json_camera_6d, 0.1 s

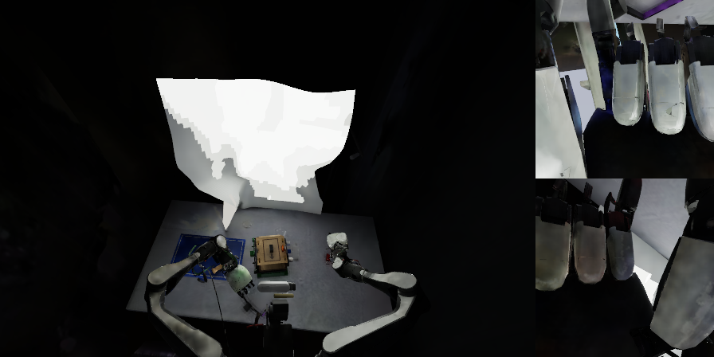R 330 371 1187, -32 56 76, -18 75 -63, 45, tips 43 107 71, 46 36 77, 26 76 6, 41 75 -7, 54 72 -21. L -143 484 1093, -43 80 42, 72 58 -37, 25, tips 45 -96 67, 45 -45 69, 25 -71 7, 30 -78 -18, 50 -69 -22. Camera 1209, 1 -64 -77
{"right": {"position": [0.330, 0.371, 1.187], "rotation": [0.929, 0.342, 0.142, -0.180, 0.752, -0.635], "gripper": 0.045, "thumb": [0.043, 0.107, 0.071], "index": [0.046, 0.036, 0.077], "middle": [0.026, 0.076, 0.006], "ring": [0.041, 0.075, -0.007], "little": [0.054, 0.072, -0.021]}, "left": {"position": [-0.143, 0.484, 1.093], "rotation": [0.545, -0.144, 0.826, 0.721, 0.583, -0.374], "gripper": 0.025, "thumb": [0.045, -0.096, 0.067], "index": [0.045, -0.045, 0.069], "middle": [0.025, -0.071, 0.007], "ring": [0.030, -0.078, -0.018], "little": [0.050, -0.069, -0.022]}}

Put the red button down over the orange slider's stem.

{"right": {"position": [0.321, 0.378, 1.188], "rotation": [0.916, 0.376, 0.144, -0.206, 0.744, -0.636], "gripper": 0.051, "thumb": [0.043, 0.107, 0.071], "index": [0.046, 0.037, 0.077], "middle": [0.026, 0.076, 0.006], "ring": [0.041, 0.075, -0.007], "little": [0.054, 0.072, -0.021]}, "left": {"position": [-0.143, 0.484, 1.093], "rotation": [0.545, -0.146, 0.826, 0.723, 0.581, -0.374], "gripper": 0.030, "thumb": [0.045, -0.096, 0.067], "index": [0.045, -0.046, 0.069], "middle": [0.025, -0.071, 0.007], "ring": [0.030, -0.078, -0.018], "little": [0.050, -0.069, -0.022]}}
